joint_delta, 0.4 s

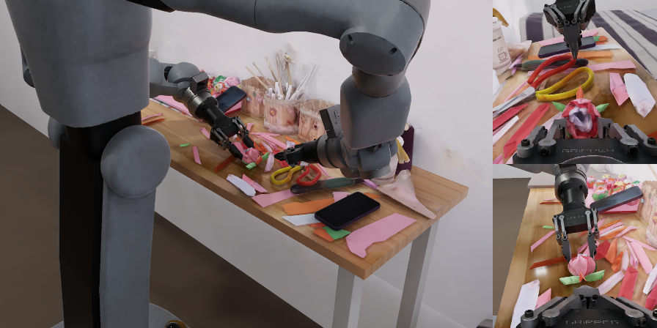R joints 2 22 -93 91 50 31 -35, 332 -173 65, 11 88 -45, 99 -13 0, 0. L joints 61 -64 2 -86 1 -9 60, 344 -72 22, -2 -91 -41, -98 11 -19, 35. Camera -479 -906 662, 61 62 -49, 72 -70 0

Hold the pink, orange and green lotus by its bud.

R502503503490508501489500 L495508500467501545509497
